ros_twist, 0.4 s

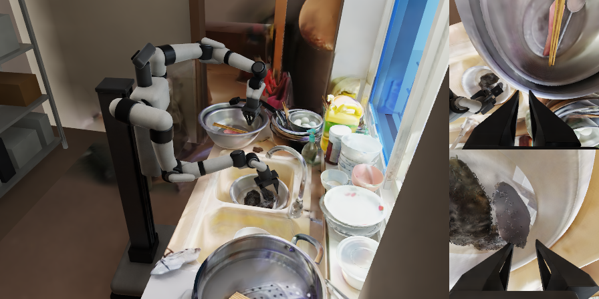R 527 -63 77, 39 -16 -91, 89 32 32, 40. L 409 188 291, -4 2 -100, 35 94 0, 17. Camera 444 -1289 1143, -9 82 -56, 99 11 0

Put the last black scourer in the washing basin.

right_twist: {linear: {x: -0.008, y: 0.000, z: 0.029}, angular: {x: 0.00, y: 0.01, z: 0.00}}
right_gripper: {position: 0.040}
left_twist: {linear: {x: 0.000, y: 0.000, z: 0.000}, angular: {x: 0.00, y: 0.00, z: 0.00}}
left_gripper: {position: 0.018}
